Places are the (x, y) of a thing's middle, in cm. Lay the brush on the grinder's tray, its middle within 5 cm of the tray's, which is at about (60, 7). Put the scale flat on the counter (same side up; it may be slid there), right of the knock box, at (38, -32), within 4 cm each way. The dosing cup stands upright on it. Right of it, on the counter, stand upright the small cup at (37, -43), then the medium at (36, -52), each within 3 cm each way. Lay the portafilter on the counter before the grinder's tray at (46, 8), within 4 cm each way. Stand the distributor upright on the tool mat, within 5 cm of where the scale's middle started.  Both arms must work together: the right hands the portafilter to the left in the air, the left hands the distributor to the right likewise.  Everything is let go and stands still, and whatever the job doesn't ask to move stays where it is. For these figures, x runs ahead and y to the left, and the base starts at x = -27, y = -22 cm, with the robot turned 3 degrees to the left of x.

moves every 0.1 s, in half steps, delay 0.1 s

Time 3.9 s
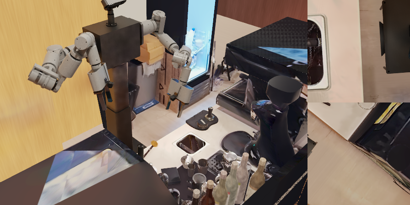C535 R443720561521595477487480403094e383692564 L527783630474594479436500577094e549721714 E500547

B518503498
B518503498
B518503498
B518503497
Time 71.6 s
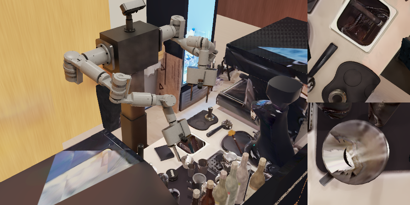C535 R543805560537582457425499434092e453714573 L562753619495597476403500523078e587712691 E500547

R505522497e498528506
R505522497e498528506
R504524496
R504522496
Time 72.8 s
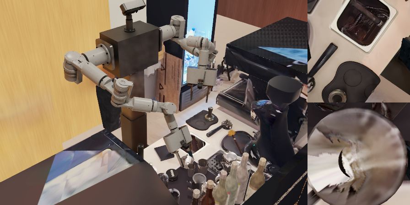C535 R544815558537582457425499434070e453722577 L562753619495597476403500523078e587712691 E500547

R497482503
R495464503
R486454509
R475452516
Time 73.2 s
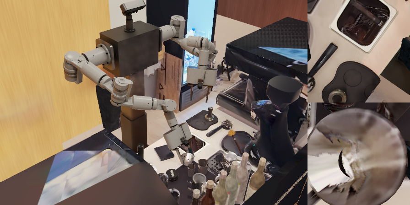C535 R544809560538582457426500433070e453720575 L562753619495597476403500523078e587712691 E500547

R485472508e486494482
R497494497e493508493
hold
hold
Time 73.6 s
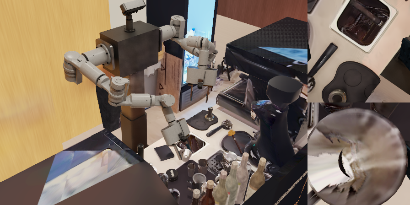C535 R542805562538582457425500434070e451717572 L562753619495597476403500523078e587712691 E500547

hold
R503496500499494499490e495496493
R509490505496476496490e483484477
R506486514493456496490e466470457
R489490525490442496490e453458445
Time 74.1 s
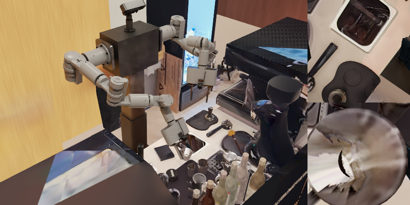C535 R543803563544581461435499424070e448715568 L562753619495597476403500523078e587712691 E500547

R458500541493434499490e440448438
R424512555497434503490e431444439
R397516564503440505490e431444449
R387516563505450507490e435448458
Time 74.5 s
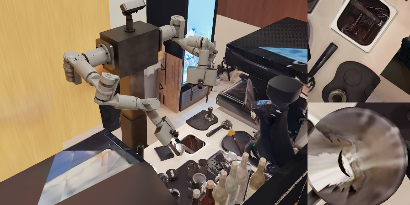C535 R531804574558580484480496402070e436704556 L562753619495597476403500523078e587712691 E500547

R402510552507464504490e449460470
R437504532506480503490e466476483
R475500510503494503490e487492494
hold
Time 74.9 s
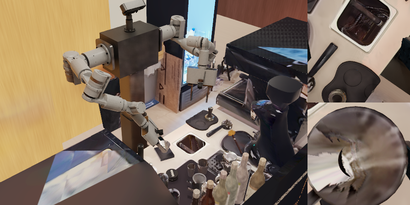C535 R513807583557582501503499400070e426697550 L562753619495597476403500523078e587712691 E500547

hold
hold
hold
R501508499
R501516499
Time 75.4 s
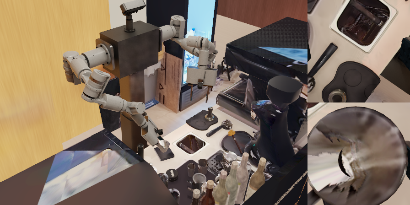C535 R513807583557582501503499400070e425697550 L562753619495597476403500523078e587712691 E500547

R500516500
R500514500
R500512500
R500508500
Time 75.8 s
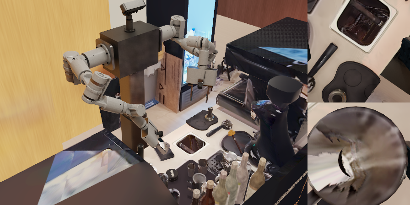C535 R513810583557582501503499400070e426700550 L562753619495597476403500523078e587712691 E500547

R499504501499500499519
R500502500499500499519
R500500500500500500514
hold
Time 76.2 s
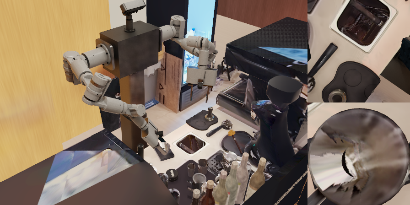C535 R514811584558582502503499400087e426701550 L562753619495597476403500523078e587712691 E500547

hold
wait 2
R500482500
R500464500
R515452489
